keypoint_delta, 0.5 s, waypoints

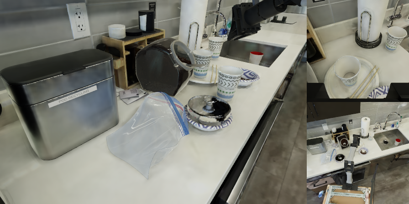R 304 180 748, -33 50 80, 92 0 38, 30. Camera 384, 1 53 85, 100 -1 0

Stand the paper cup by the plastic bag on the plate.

done
